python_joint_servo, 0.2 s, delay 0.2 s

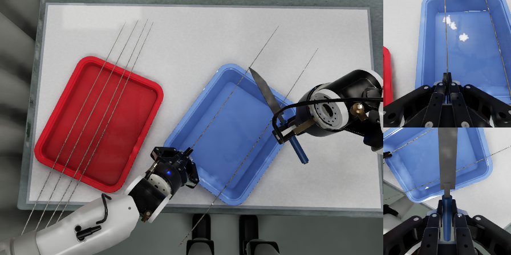R joints -77 -24 85 -94 -2 38 78, 381 -74 230, -6 10 -99, 51 -85 -12, 15. L joints -30 44 -75 -108 -41 26 -33, 341 130 79, 50 -38 -78, -60 -80 0, 4. Camera 290 113 837, 15 1 -99, 2 -100 -1
right.servo_j([-1.344, -0.412, 1.486, -1.648, -0.037, 0.659, 1.355])
right.gripper.move(0.015)
left.servo_j([-0.529, 0.768, -1.311, -1.893, -0.715, 0.448, -0.575])
left.gripper.move(0.004)

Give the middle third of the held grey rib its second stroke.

right.servo_j([-1.378, -0.396, 1.501, -1.700, -0.030, 0.771, 1.372])
right.gripper.move(0.000)
left.servo_j([-0.476, 0.725, -1.328, -1.769, -0.729, 0.417, -0.477])
left.gripper.move(0.002)
